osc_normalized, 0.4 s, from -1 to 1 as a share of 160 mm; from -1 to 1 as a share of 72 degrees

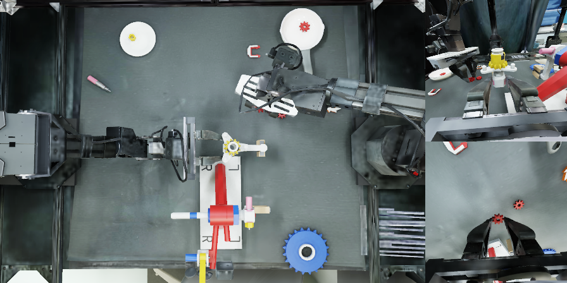R 116 -121 56, 0 -1 -100, -41 -91 1, 27. L 6 -35 104, 0 -100 1, -100 0 0, 28. Camera -21 -3 832, 6 1 -100, 0 -100 -1

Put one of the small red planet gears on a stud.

[-0.123, 0.159, 0.242, 0.005, -0.018, 0.176, 0.25, 0.000, 0.000, 0.000, 0.000, 0.000, 0.000, 1.00]
